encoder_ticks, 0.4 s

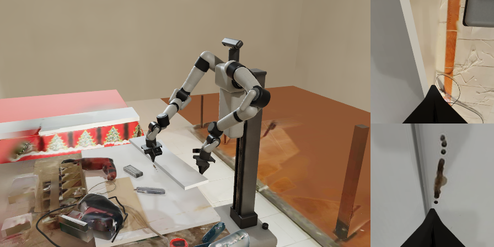R joints -32 3 -54 -74 -51 45 -82, 517 24 21, -6 0 -100, 99 10 -6, 0. L joints -34 75 -80 -124 -10 41 -22, 322 243 11, 19 -2 -98, -98 -2 -19, 0. Torso joints 639. Base. Camera 923 1626 836, -33 -88 -34, -94 35 0
1686,2080,1430,1210,1472,2562,1111,0,1666,2901,1138,633,1936,2520,1795,0,639,0,0,2048

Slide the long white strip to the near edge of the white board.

1692,2164,1368,1084,1524,2691,1125,0,1657,2917,1145,654,1924,2477,1786,0,639,0,0,2048
